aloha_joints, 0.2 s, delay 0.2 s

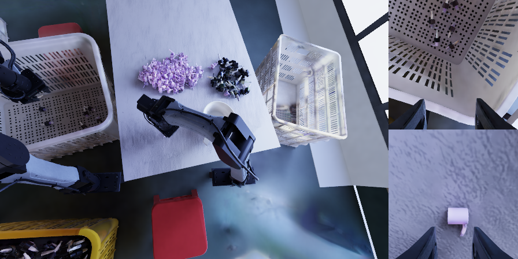R joints 55 119 89 -60 0 99, 222 10 454, 0 0 -100, -69 -73 0, 32. L joints 25 101 89 -67 0 -20, 331 467 562, 16 8 -98, 71 -70 5, 44. Camera 29 -15 1157, 26 -15 -95, -4 -99 14
[0.443, 1.763, 1.549, -1.175, -0.006, -0.355, 0.45, 0.964, 2.080, 1.555, -1.050, -0.001, 1.721, 0.33]

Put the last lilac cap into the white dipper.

[0.443, 1.763, 1.549, -1.175, -0.006, -0.355, 0.46, 0.967, 2.106, 1.503, -0.979, 0.002, 1.723, 0.33]
